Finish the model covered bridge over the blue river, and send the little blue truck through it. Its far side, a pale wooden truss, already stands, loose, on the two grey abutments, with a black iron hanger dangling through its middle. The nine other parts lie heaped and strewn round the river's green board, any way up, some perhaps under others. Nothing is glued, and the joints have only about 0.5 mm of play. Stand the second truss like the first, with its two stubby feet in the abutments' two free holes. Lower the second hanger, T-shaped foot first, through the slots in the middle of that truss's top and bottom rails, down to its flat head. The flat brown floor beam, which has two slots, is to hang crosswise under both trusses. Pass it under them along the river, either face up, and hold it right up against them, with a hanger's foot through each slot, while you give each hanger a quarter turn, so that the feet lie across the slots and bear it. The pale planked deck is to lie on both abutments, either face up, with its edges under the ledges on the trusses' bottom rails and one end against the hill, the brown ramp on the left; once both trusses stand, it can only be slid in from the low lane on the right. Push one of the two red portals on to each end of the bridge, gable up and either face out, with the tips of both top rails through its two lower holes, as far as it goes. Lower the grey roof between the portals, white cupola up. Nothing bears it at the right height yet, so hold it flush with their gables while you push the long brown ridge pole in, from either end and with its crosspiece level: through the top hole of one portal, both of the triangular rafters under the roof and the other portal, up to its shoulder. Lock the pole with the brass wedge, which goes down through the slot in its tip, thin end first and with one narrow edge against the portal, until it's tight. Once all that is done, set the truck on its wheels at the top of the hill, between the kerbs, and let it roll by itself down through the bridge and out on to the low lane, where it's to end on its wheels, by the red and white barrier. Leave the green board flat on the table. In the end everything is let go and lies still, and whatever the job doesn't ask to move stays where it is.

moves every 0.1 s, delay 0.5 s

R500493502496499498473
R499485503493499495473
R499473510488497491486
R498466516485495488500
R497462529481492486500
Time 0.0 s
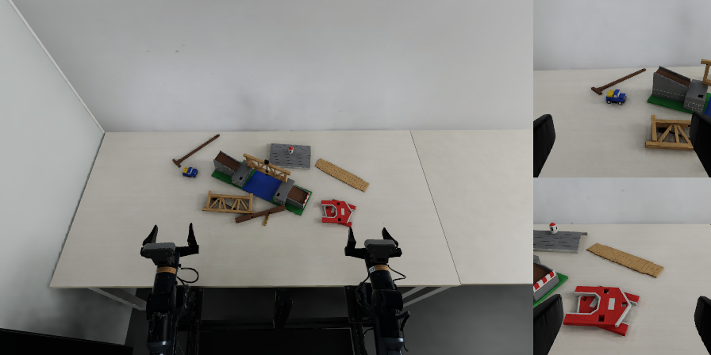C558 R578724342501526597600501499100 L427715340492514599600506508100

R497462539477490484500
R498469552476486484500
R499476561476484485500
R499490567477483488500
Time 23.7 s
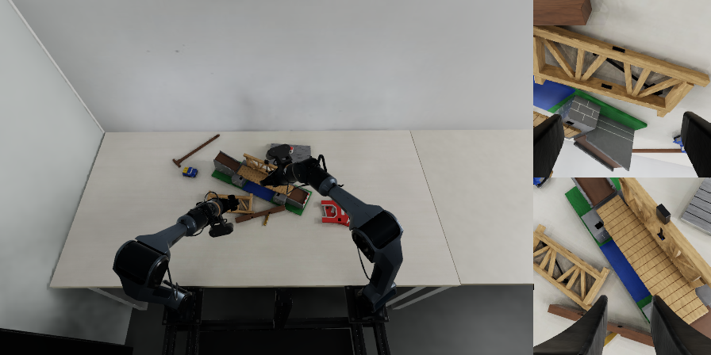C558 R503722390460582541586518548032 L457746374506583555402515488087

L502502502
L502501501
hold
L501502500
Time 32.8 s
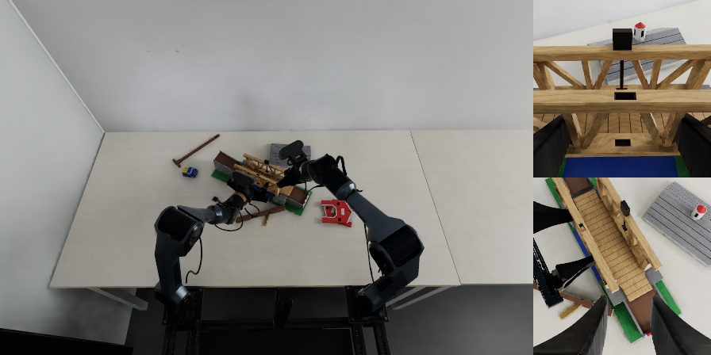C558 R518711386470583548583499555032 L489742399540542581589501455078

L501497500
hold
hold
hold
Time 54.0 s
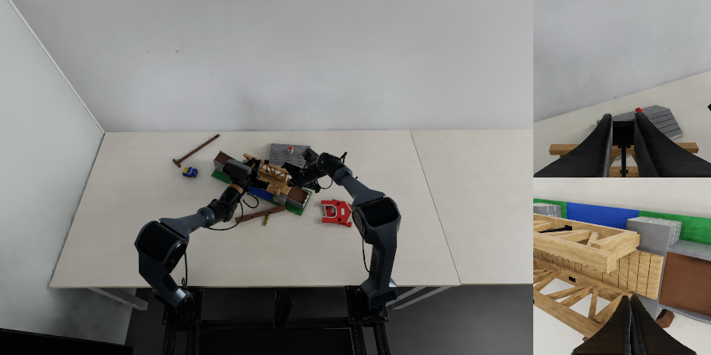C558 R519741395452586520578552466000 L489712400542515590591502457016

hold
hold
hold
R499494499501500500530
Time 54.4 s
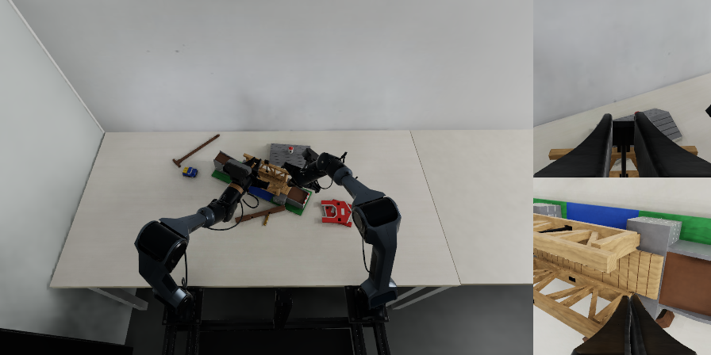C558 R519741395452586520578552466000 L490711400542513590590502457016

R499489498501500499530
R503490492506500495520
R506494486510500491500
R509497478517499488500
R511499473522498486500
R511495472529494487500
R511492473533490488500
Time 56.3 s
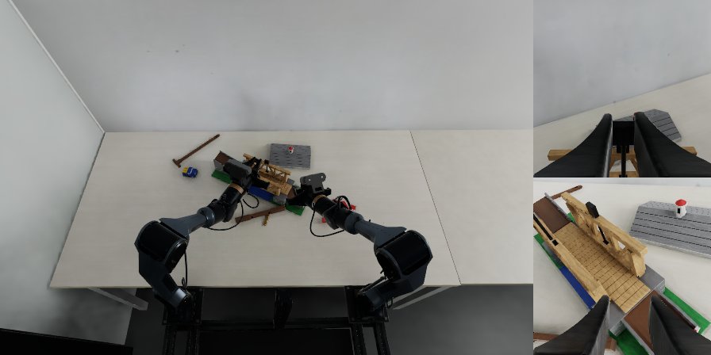C558 R524730386457552574590517540030 L490710400543513590590502457016

R488499510515486493500
R490499507512489495500
R493499505507493498500
R495499504504496500500
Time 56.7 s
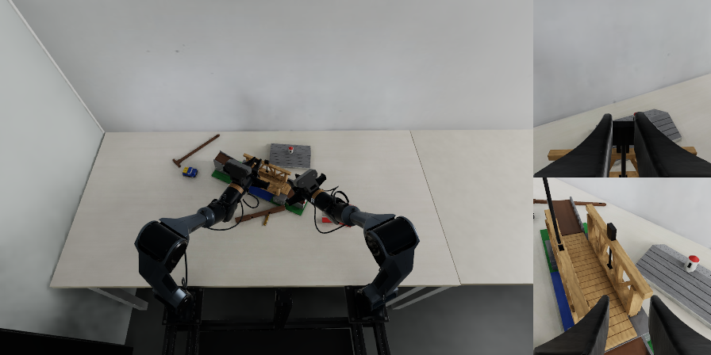C558 R520730394446538575577489562030 L490710400543513590590502457016

R497500503
R497500503
R497500503
R498500503
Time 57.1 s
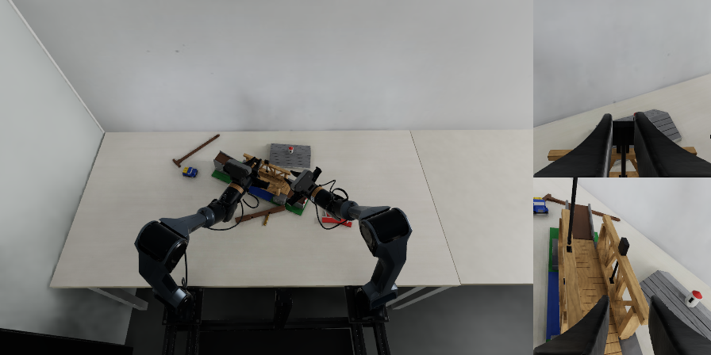C558 R517730396437531571565472570030 L490710400543513590590502457016

R498500502
hold
hold
hold
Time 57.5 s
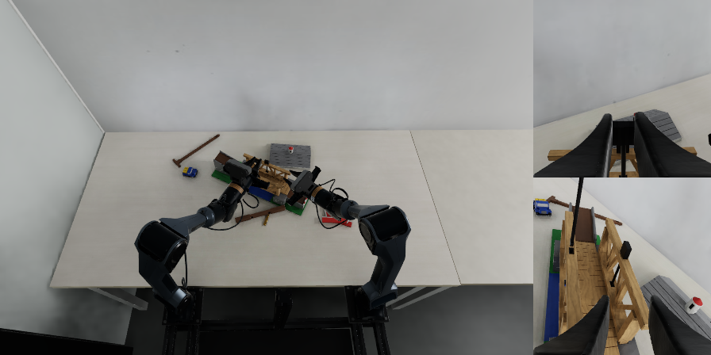C558 R517730396435530570564470571030 L490710400543513590590502457016

hold
L500501500
L500502500
L500504500
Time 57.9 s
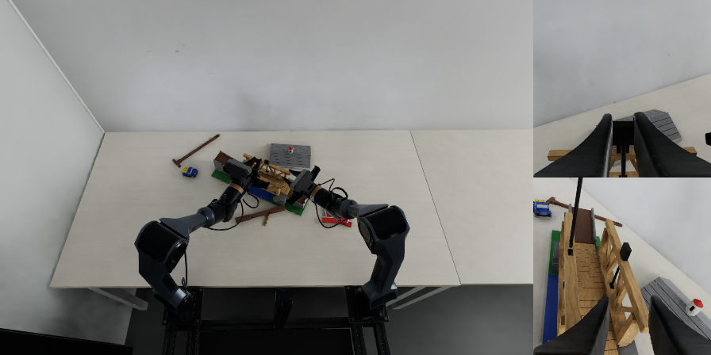C558 R516730397435529570564470571030 L490710400543513590590502457016

L500505500
L500504499
L500504499
L500505499
L500506499
L500507499
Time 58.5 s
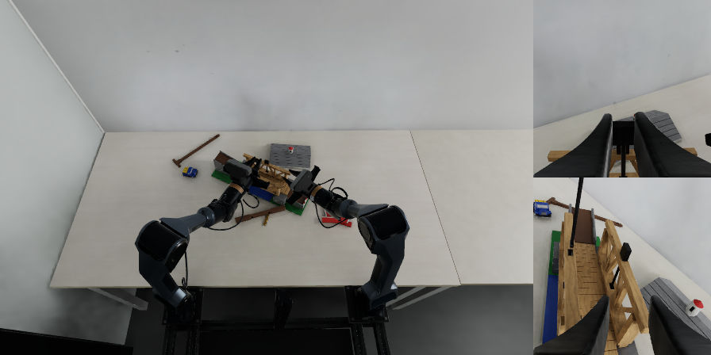C558 R516730397435529570564470571030 L490710400543512590590502457016

L500508499
L499508499
L499509499
L499509499
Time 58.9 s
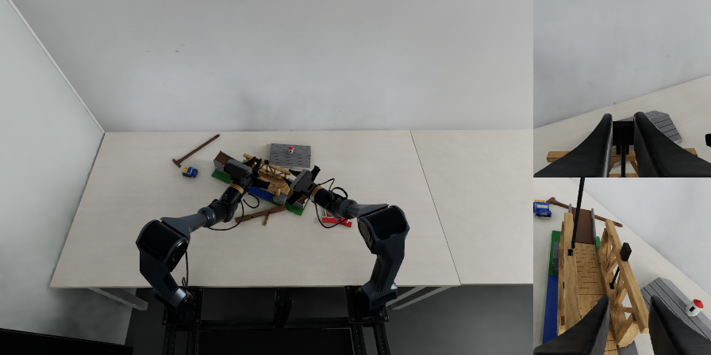C558 R516730397435529570564470571030 L490711400543512590590502457016

L499509499
L499510498
L498510498
L498511497
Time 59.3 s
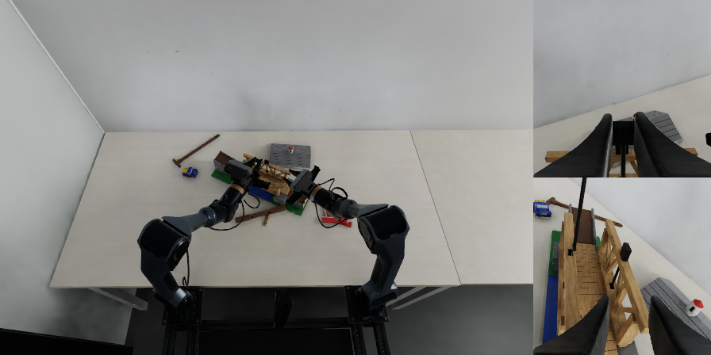C558 R516730397435529570564470571030 L491711400543511590590502457016

L498512497
L498514497497500502490
L498515497497500502490
L498518497497500502490
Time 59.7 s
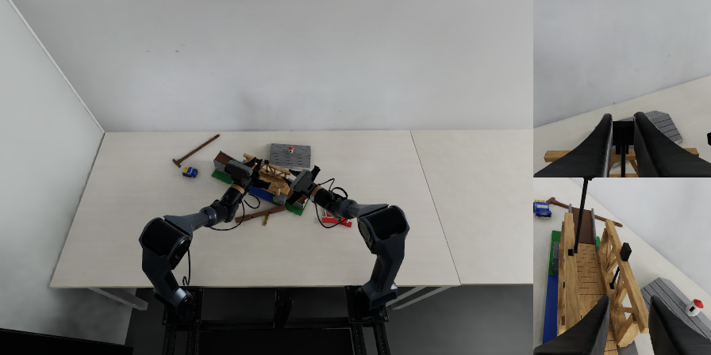C558 R516730397435529570564470571030 L491712401543511590590502457016

L498521497497500502490
L498522496496501502490
L498524496495501503490
L498522497496500502490
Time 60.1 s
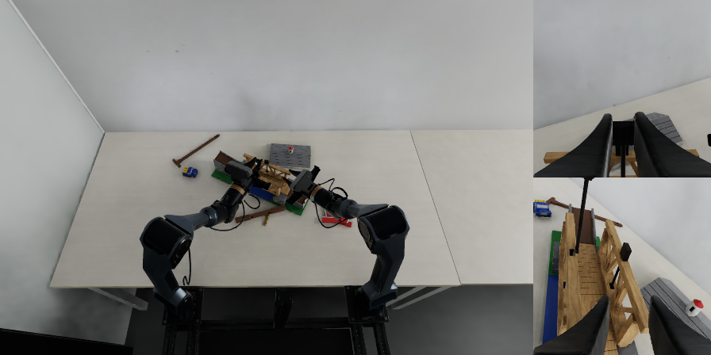C558 R516730397435529570564470571030 L491712401543509590590502457016

L497516498
L497515498
L497515497
L497514497
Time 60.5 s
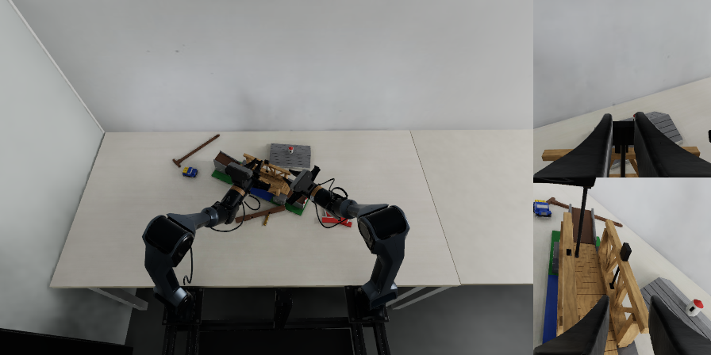C558 R516730397435529570564470571030 L491715400543510590590502457016

L497514497
L497516497
L497515497
L497515497
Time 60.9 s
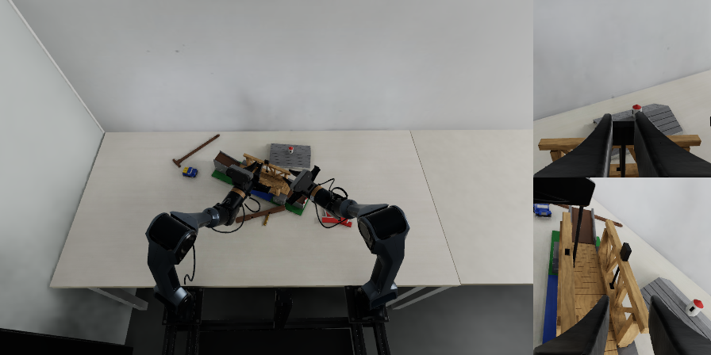C558 R516730397435529570564470571030 L491718400543511590590502456016

L498516497
L498515497
L498514496
L498512496
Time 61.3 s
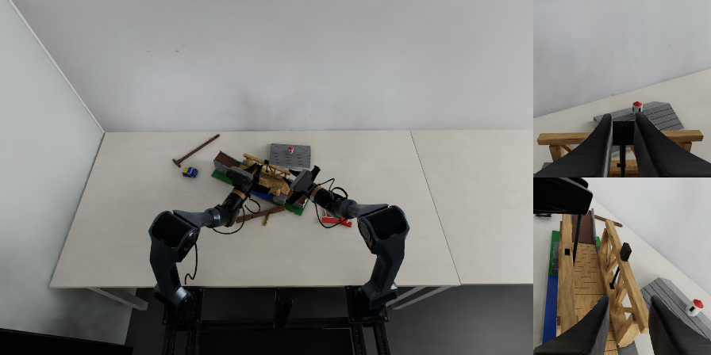C558 R516730397435529570564470571030 L491720400543511590590502457016

L498511496
L498510497
L497509497
L497509497
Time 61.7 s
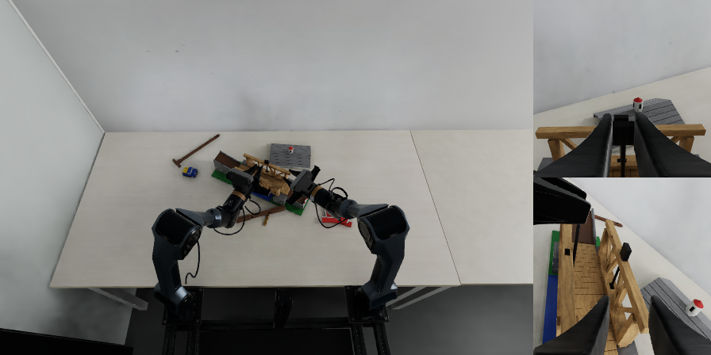C558 R516730397435529570564470571030 L491723400543511590590502457016

L497508497
L497509497
L498508497
L498508497
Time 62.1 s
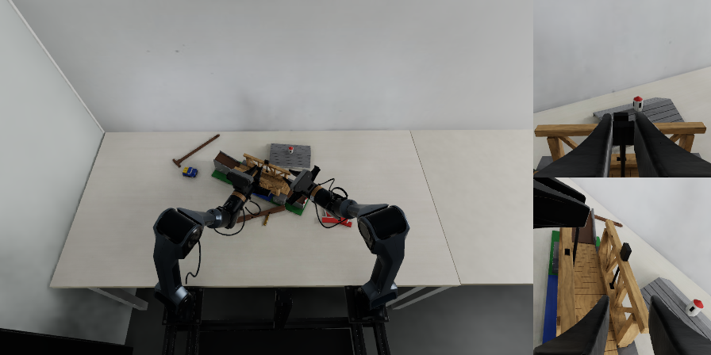C558 R516730397435529570564470571030 L491724400543510590590502457016

L498508498
L498507498
L498507498
L499507498
L499506498
L500505500
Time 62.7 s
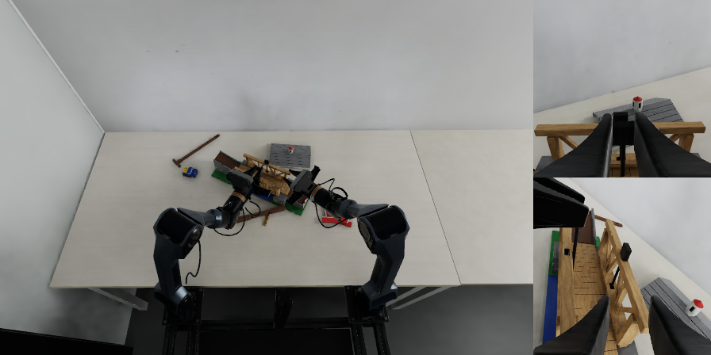C558 R516730397435529570564470571030 L491724400543510590590502457016

L500503501
L500502502
L501502502
L502501503499500501490
L502499504
L502498504
L503496505500500500490
L503495505
L503493506
L504491506502500499490
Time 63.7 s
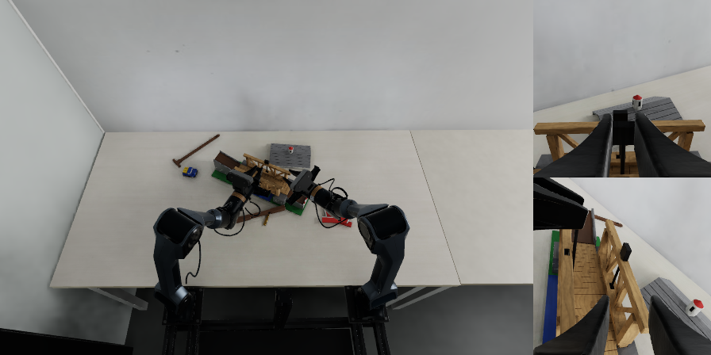C558 R516730397435529570564470571030 L491724400543511590590502457016

L505490507503500499490
L504489506503500499490
L504489506503500498490
L503487506504500498490
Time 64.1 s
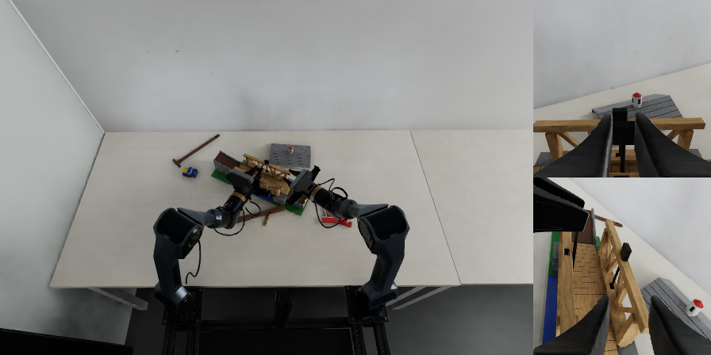C558 R516730397435529570564470571030 L491725400543512589590502457017

L503487506504500498490
L503487506504500498490
L503487505504500498490
L503489504503500499490
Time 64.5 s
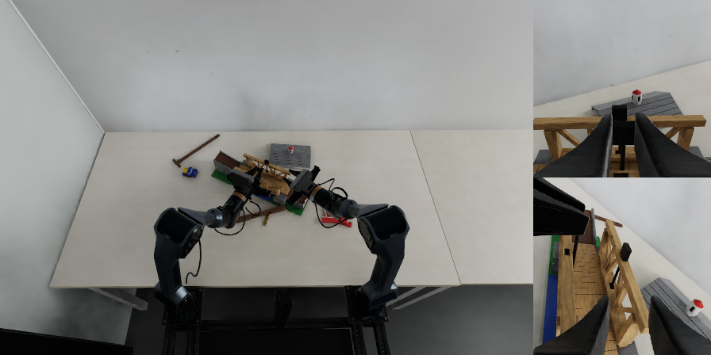C558 R516730397435529570564470571030 L491726400543513589590502456017

L502492502
L500495501
L499497501
L500498500
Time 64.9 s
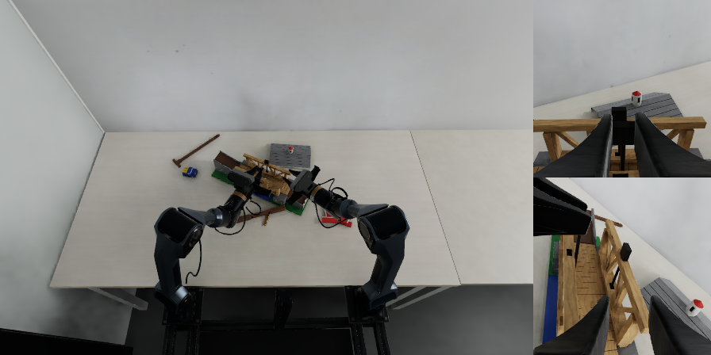C558 R516730397435529570564470571030 L492725401543513589590502456017

L500498500
L500498500
L500498500
hold
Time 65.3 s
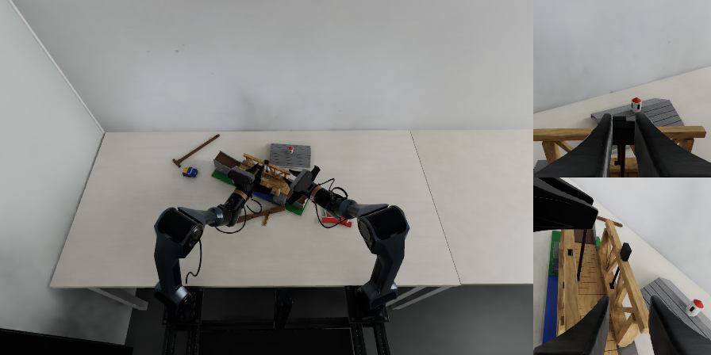C558 R516730397435529570564470571030 L492723402543511589590502456017

hold
L500498500
L499498500
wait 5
L500494500
L500488501
L499484501
L499484501
L499485501
L498486501
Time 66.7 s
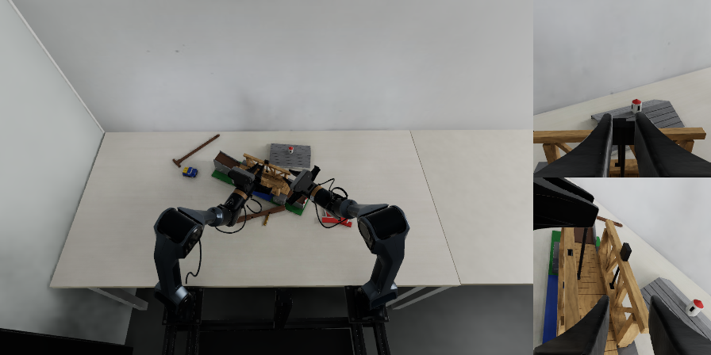C558 R516730397435529570564470571030 L492723402543510590590502456017

L498486501
L499486500
L499486500
L499486500
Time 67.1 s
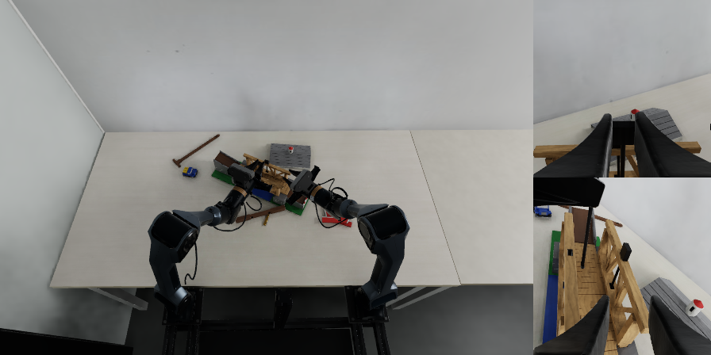C558 R516730397435529570564470571030 L492717402544509589590502456017

L497493499497499501490
L495499497496499501490
L493503496495499501490
L493505495494499501490
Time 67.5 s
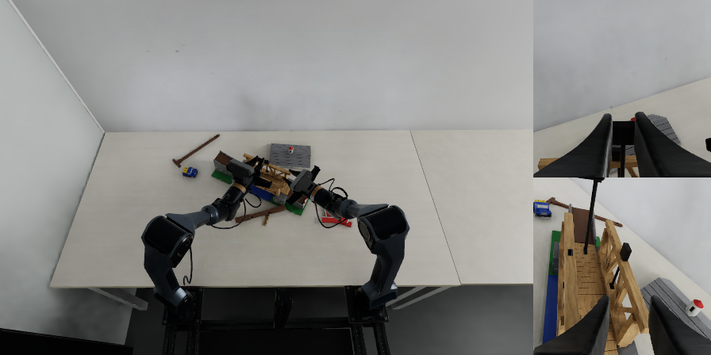C558 R516730397435529570564470571030 L492712402544509589590502456017

L494509496495499501490
L496513497496499501490
L497514498497499501490
L497513499497499501490
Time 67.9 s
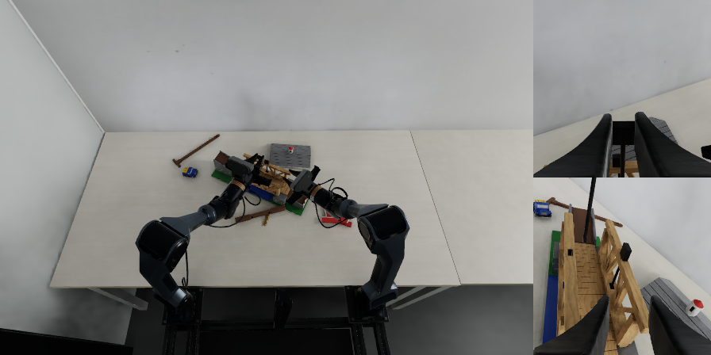C558 R516730397435529570564470571030 L492707401544511589589502455017

L497512500
L498511500
L498510500
L498510500
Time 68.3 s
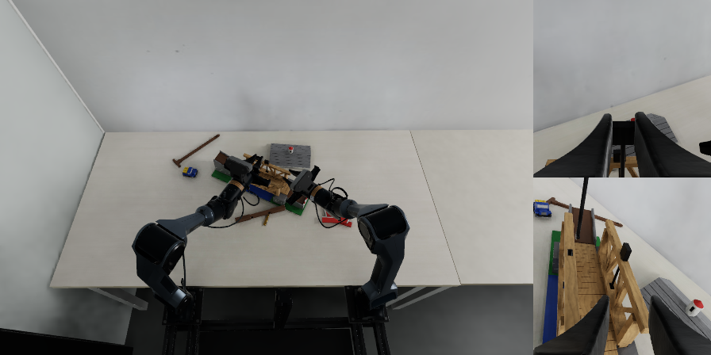C558 R516730397435529570564470571030 L491707400544513589590502455017

L498510500
L498510500
L498509500
L499506500
L499503500
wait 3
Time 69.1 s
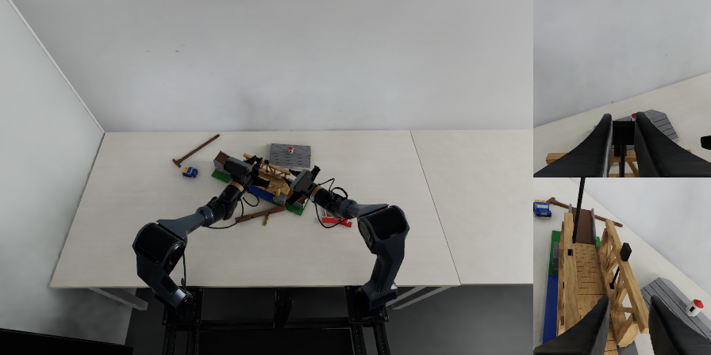C558 R516730397435529570564470571030 L491709400543515589590502456017

L500502500
L500503500
L500504500
L500504500
L500503500
hold
L501502499
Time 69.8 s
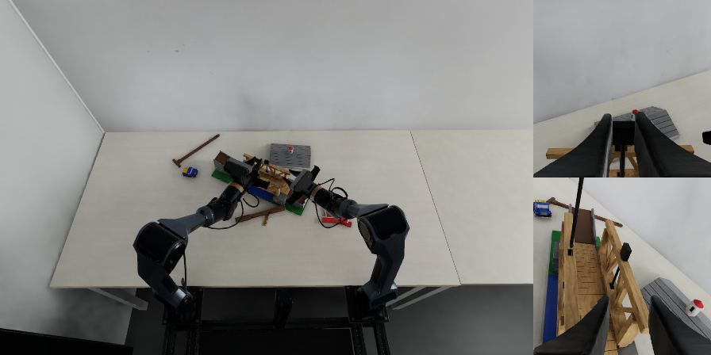C558 R516730397435529570564470571030 L490710400543515589590502456017

L501502499
L501503500
L501504500
L501503500
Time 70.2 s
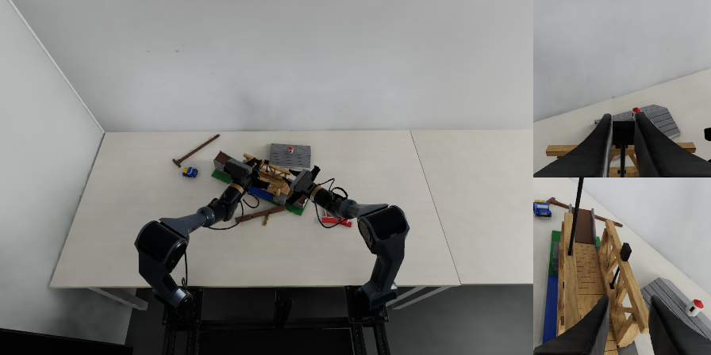C558 R516730397435529570564470571030 L490712400543515589590502456017

L501503500
L501503501
L501504501
L501506500
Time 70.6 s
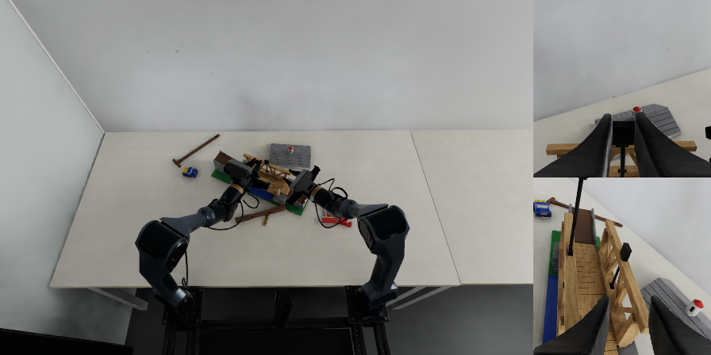C558 R516730397435529570564470571030 L490712400543515589590502457017

L501508499
L501509499
L501510498
L501511498
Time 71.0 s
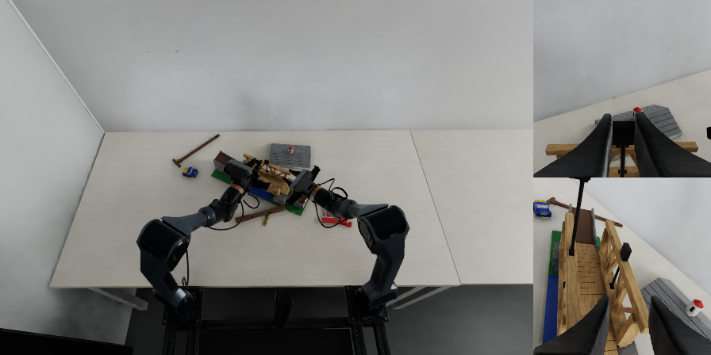C558 R516730397435529570564470571030 L490713400543514589590502457017

L502513498
L502516498498501502490
L502518499497502502490
L502519498497502502490
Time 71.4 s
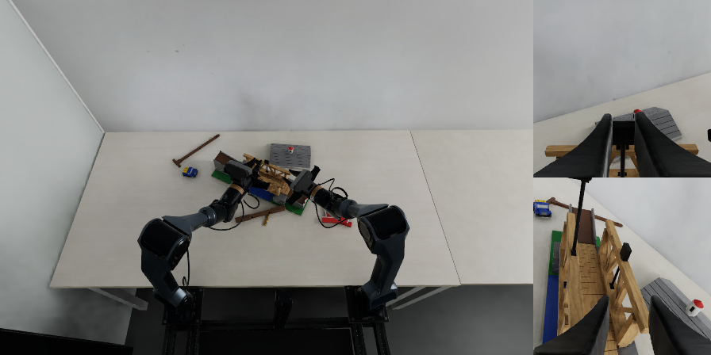C558 R516730397435529570564470571030 L490713400542513590590501457017

L502522498496501502490
L500500500500500500490
hold
L501503499
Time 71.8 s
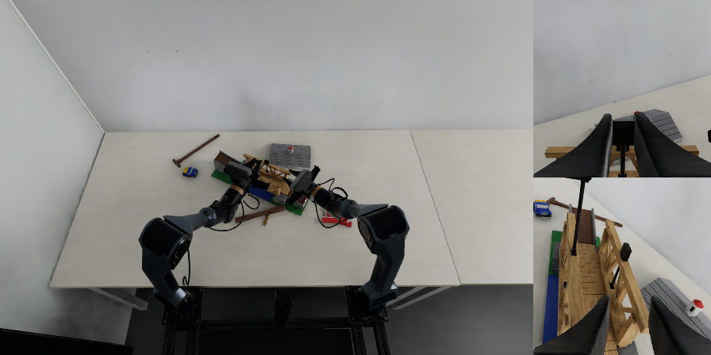C558 R516730397435529570564470571030 L490713400542511590590501457017

L501503499
L501500500
L501497500499500500490
L500496500
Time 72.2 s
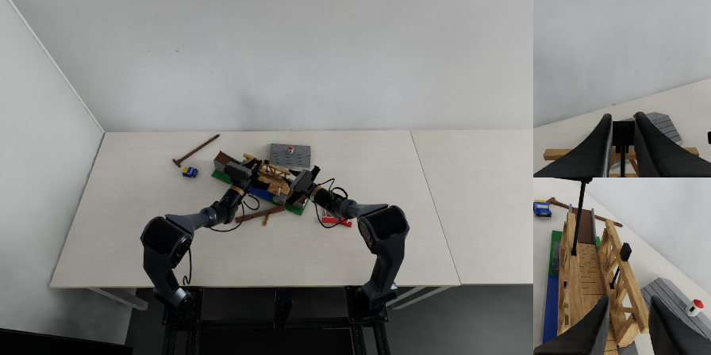C558 R516730397435529570564470571030 L490713400543509590590501457017

L500494500
L502494501498501501490
L503495502498502501490
L503494502
L502494501
L501494500
L501494500
L501494500
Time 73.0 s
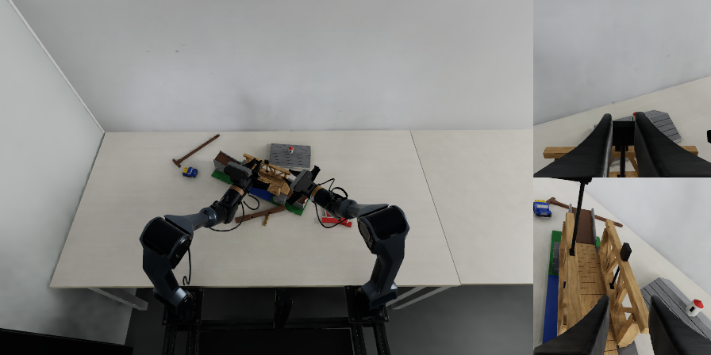C558 R516730397435529570564470571030 L490713400543511590590500457017

L501494500
L501495500
L502496500
L501497500
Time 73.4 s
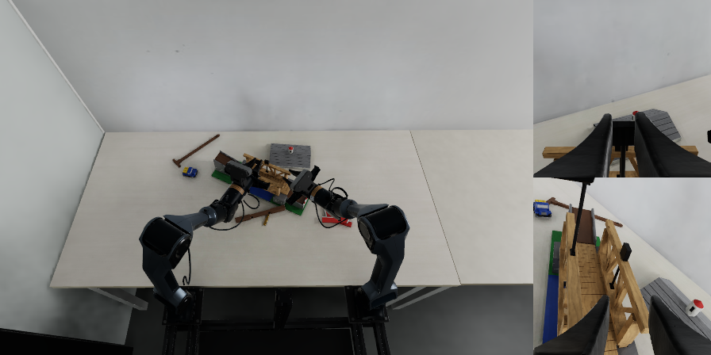C558 R516730397435529570564470571030 L490713401543512589590500457017

L501498500
hold
hold
hold
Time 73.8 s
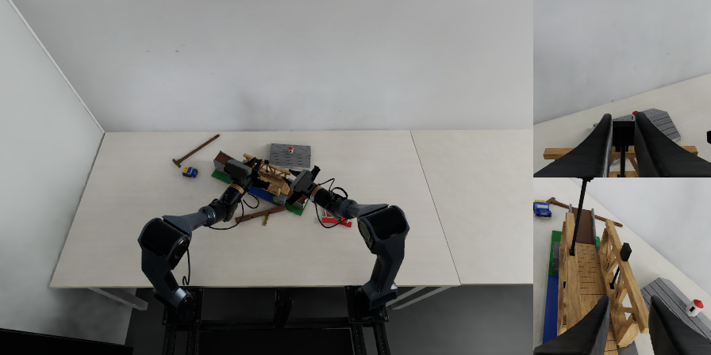C558 R516730397435529570564470571030 L490713401543512589590501456017

R495496496498501501500
R490491491496502503500
R487488488494502505500
R488487488493503506500
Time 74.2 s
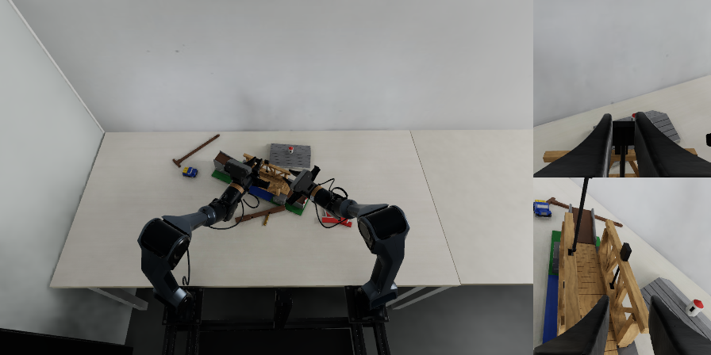C558 R516730397435529570564470571030 L491712401544512589590501456017

R494492492495503504500
R499496495497503502500
R501499498498502501500
R502500498
R502501498
R502501498
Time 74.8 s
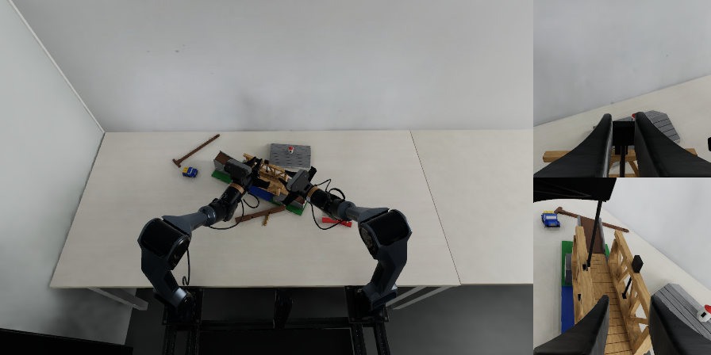C558 R512727394434529569565475572030 L491712401544512589590500456017

R502501498
hold
hold
hold
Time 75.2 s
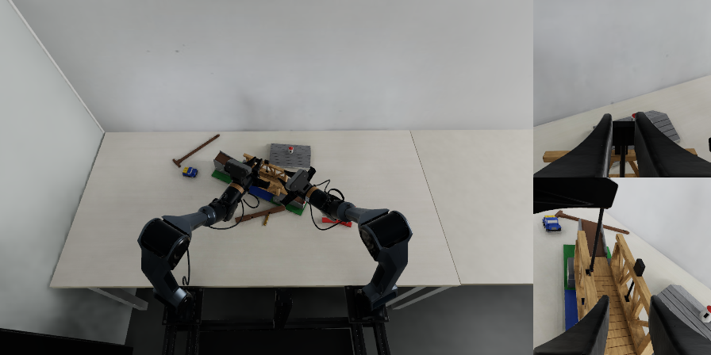C558 R511726394435529570566477571030 L491712401544512589590500456017

hold
hold
L500501498
L501501497
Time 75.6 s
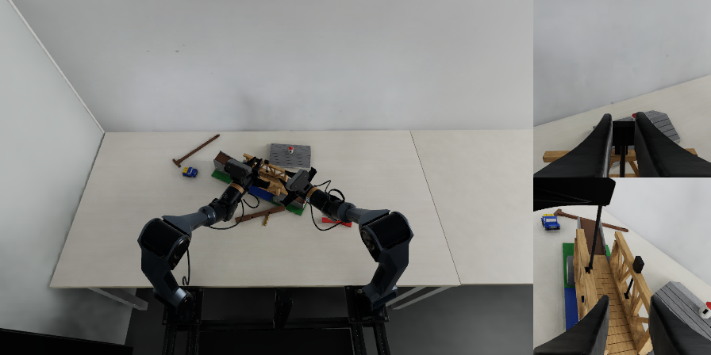C558 R512726393435530570567478571030 L491712401544512589590500456017

L500500496
L499500496
L499501496
L499503496
L499504496
L499504497
L499503497
L499502498
hold
